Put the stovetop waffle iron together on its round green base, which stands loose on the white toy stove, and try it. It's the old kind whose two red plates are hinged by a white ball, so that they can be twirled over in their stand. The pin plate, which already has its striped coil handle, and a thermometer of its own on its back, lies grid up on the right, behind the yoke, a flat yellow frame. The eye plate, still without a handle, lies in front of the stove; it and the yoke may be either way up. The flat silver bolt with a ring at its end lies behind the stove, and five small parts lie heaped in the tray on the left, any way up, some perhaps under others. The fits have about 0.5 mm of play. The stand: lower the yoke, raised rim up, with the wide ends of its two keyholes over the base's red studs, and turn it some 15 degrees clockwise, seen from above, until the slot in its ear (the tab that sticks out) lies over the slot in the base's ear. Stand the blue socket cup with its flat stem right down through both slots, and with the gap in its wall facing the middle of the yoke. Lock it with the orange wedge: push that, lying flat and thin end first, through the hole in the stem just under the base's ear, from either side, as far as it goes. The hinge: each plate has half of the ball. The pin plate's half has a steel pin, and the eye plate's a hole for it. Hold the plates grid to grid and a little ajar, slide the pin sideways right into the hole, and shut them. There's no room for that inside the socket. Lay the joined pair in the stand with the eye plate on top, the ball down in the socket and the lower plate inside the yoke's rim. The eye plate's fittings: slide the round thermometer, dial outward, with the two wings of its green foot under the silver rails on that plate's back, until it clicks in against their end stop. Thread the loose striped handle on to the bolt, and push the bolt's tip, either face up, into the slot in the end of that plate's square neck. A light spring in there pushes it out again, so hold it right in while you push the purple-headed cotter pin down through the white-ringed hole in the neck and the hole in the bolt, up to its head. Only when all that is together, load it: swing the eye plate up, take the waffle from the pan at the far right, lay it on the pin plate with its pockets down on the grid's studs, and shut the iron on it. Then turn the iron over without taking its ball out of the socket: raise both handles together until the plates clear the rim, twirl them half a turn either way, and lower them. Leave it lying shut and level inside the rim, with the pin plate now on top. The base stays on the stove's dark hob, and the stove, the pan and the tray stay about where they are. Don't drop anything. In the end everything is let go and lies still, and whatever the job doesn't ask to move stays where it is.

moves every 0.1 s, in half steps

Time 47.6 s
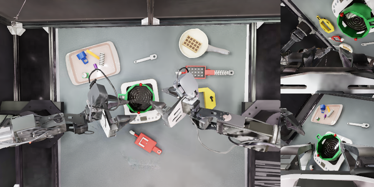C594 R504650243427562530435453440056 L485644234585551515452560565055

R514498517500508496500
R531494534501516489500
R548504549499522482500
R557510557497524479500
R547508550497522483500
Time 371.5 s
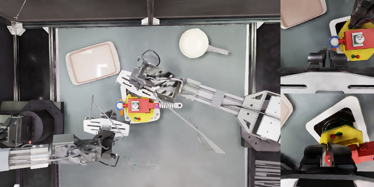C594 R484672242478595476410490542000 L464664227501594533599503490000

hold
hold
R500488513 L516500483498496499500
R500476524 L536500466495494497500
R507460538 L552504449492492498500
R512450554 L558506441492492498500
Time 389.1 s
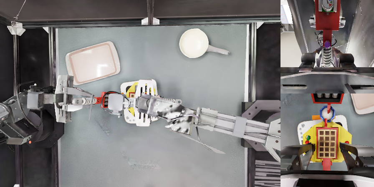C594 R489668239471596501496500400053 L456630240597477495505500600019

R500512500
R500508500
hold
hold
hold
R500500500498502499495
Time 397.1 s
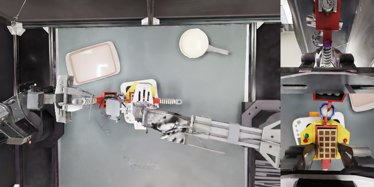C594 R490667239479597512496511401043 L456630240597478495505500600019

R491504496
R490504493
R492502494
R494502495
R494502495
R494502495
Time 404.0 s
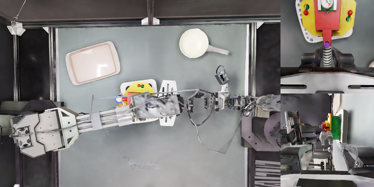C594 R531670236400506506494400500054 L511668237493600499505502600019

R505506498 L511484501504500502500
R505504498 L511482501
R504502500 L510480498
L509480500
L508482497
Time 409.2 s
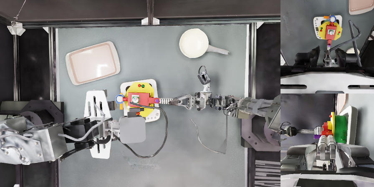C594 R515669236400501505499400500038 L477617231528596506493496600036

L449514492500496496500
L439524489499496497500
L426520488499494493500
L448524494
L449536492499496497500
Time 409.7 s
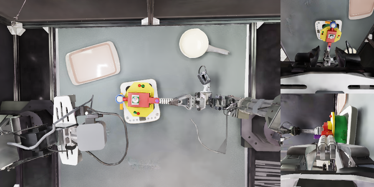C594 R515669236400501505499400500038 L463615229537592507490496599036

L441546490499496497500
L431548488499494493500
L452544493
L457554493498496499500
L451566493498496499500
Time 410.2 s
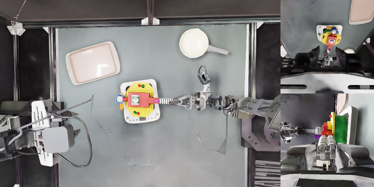C594 R515669236400501505499400500038 L450619226547588508487498599036

L444570492497496497500
L459562494
L473564496497496505500
L480566500497496507500
L485566500498496508500
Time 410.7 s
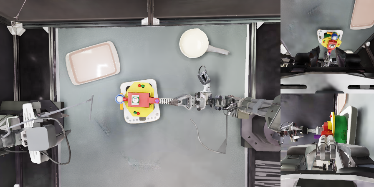C594 R515669236400501505499400500038 L441626224553584508485500599036

L487560500498496508500
L489554499498498508500
L493550501498500508500
L495548502498498510500
L495546502499498511500
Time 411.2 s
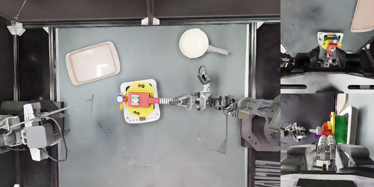C594 R515669236400501505499400500038 L438631223555583509484501599036

L496544505499498511500
L495544502499498511500
L497542503499498511500
L501536503499500511500
L503532503499500513500
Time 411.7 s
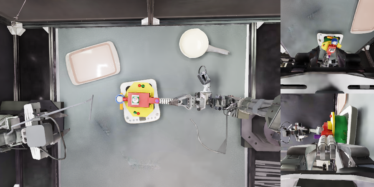C594 R515669236400501505499400500038 L437633223556583509483501599036

L503530503499500513500
L503532503499500513500
L503532503499500513500
L503526503499500511500
L503516503499498506500
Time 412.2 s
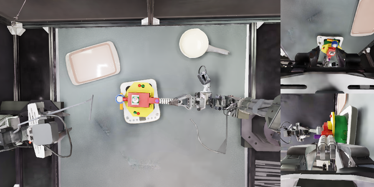C594 R515669236400501505499400500038 L437636223552585508483500599036

L501508503
L499504502
hold
hold
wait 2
R500488500502500492490
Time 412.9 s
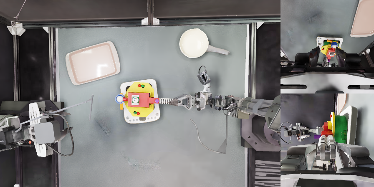C594 R515669236400502505498400500038 L437637223551585509483500599036

R500474500501500483490
R498464499500500476490
R496460500499500473490
R493456501500500471490
R491456500500500471490
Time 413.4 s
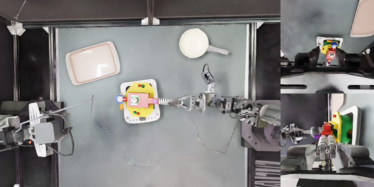C594 R515661236402520506480402502038 L437637223551585509483500599036

R487456500503500470490
R483454503503500469490
R480456504506498472490
R480462504510496474490
R484478506524492482490
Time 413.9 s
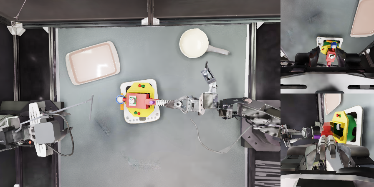C594 R513652235408539505461408500038 L437637223551585509483500599036

R489490506537486491490
R491498505544482496490
R493498506543482498490
R493500506543482498490
R493498506543482498490
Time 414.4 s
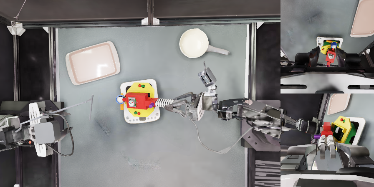C594 R512652236409540505460415466038 L437637223551586509483500599036

R493500506541482497490
R493500506541482497490
R492498507543484498490
R492498507543482498490
R493498506540484499490
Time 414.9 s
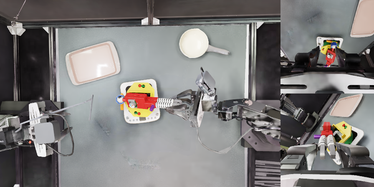C594 R513652236409540505466432435038 L437637223551586509483500599036

R492498507540484499490
R493498506540482499490
R493500506538482498490
R492498507540484499490
R492498507540484499490
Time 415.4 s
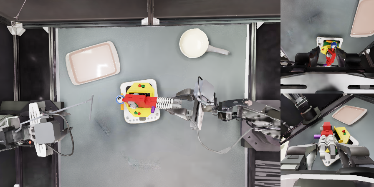C594 R513652236408540505477458412038 L437637223551586509483500599036

R492498507540484499490
R494498508538484498490
R492496507538484500490
R492496507538484498490
R493496506540482499490
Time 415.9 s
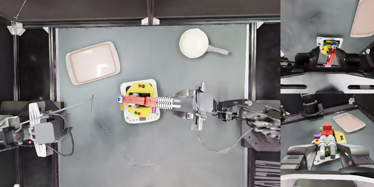C594 R512652237408540504490488401038 L437637223551586509483500599036

R493498506540482499490
R493496506539482501490
R493498506538484500490
R491498505538484500490
R492498503538484500490
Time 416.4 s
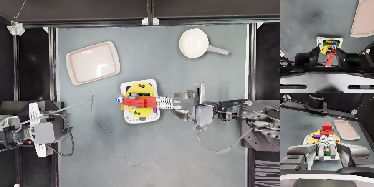C594 R512651238408539504505522403038 L437637223551586509483500599036

R494498504536484499490
R494500504536484499490
R494500504538482498490
R493500506537484497490
R494500504537484497490
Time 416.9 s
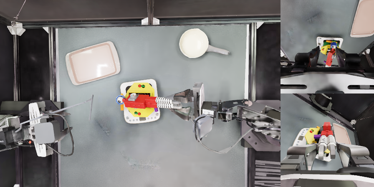C594 R512651238408540503519551416038 L437637223551586509483500599036

R494498504538482498490
R494498504538482498490
R493500506538484500490
R493500506538484500490
R493502506536484499490
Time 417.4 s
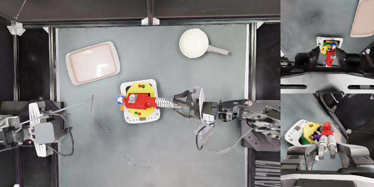C594 R512650238408539503530575441038 L437637223551586509483500599036

R493502506534484498490
R494502504535484496490
R495502506537484497490
R495502506537486497490
R494502508537486497490
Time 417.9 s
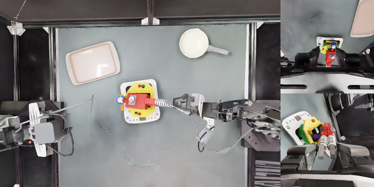C594 R512650238408540502538588472039 L437637223551586509483500599036

R494502508537486497490
R494502508537486497490
R495504506537486497490
R495504506521492498490
R495504506
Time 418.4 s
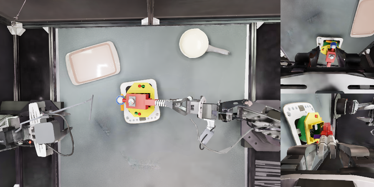C594 R511649237408540502540592501039 L437637223551586509483500599036

R495506506
R495506506
R495506506
R497502507
R497502507
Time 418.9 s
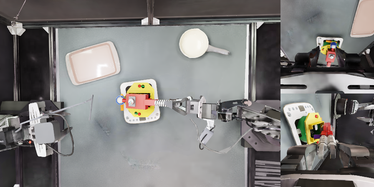C594 R511650237408540502540592501039 L437637223551586509483500599036

R497502505
R498502504
hold
R500502504
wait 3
R507512503499498506490
R514524509500496515490
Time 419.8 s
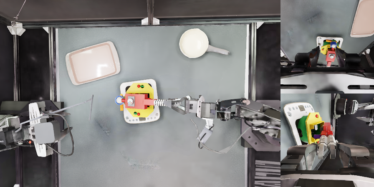C594 R511651238408538501538592501039 L437637223551586509483500599036

R518532508499494522490
R519534507498496523490
R518530504498498519490
R514518502499500513490
R512518499498500510490
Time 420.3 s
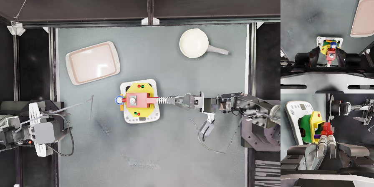C594 R513656239403525498525597501039 L437637223551586509483500599036

R512518499499500511490
R512518499499500511490
R511516496500500509490
R511518496500500509490
R510516498500500509490
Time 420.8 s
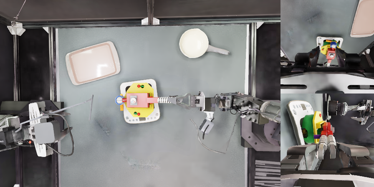C594 R514660239402518498518598501039 L437637223551586509483500599036

R510510498499500506490
R510506498
R510502498
R509502495
R508500497
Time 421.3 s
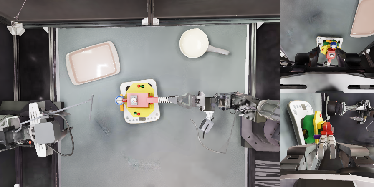C594 R514661240401516498516599500039 L437637223551586509483500599036

R508502497
R506502496
R505502498
R503502497
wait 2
R501504498501500503490
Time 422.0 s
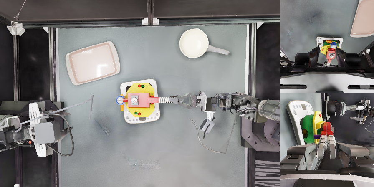C594 R515661239401515498515599501039 L437637223551586509483500599036

R501508498
R501510498499500506490
R501514498499500506490
R501514498498500508490
R501514498498500508490
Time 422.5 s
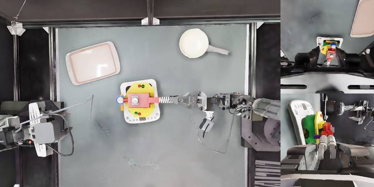C594 R515663239401511498511599501039 L437637223551586509483500599036

R501512498498500508490
R501512498499500506490
R501512498499500506490
R500512500499500506490
R500514500498500508490
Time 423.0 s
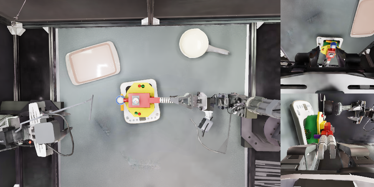C594 R516665239400505498505600501039 L437637223551586509483500599036

R500514500498500508490
R500514500499500506490
R499514502501500507490
R500510500
R500506500
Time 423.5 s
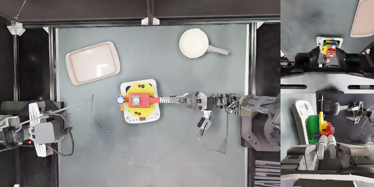C594 R516667239400501498501600501039 L437637223551586509483500599036

R500500500
R500500500
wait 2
R500502500500500500517
R500500500500500500517
R500502500500500500515
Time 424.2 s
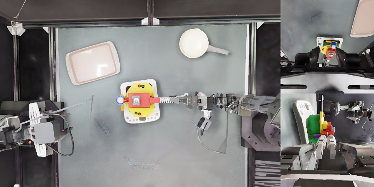C594 R516668239400501499501600501053 L437637223551586509483500599036

hold
hold
hold
R519498498501500498500
R538500498
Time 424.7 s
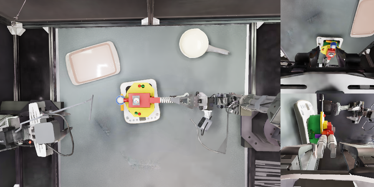C594 R517668239400502499502600501054 L437637223551586509483500599036

R557498500501500489500
R564494501500500485500
R563492498499500482500
R559492496499500482500
R538494493500498487500
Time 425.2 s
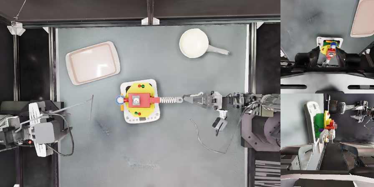C594 R530667240401512499512599502054 L437637223551586509483500599036

R523462493499498493500
R516428494
R511444494
R507478499
hold
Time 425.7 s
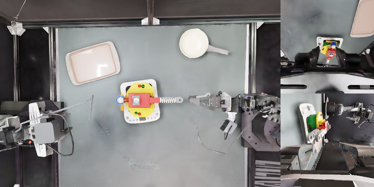C594 R532658239401514498514599502054 L437637223551586509483500599036

hold
hold
hold
hold
hold
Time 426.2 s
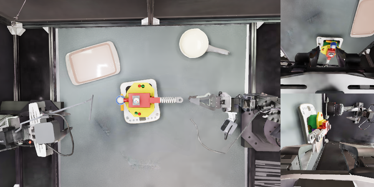C594 R532658239401515498515599502054 L437637223551586509483500599036

hold
hold
hold
hold
hold
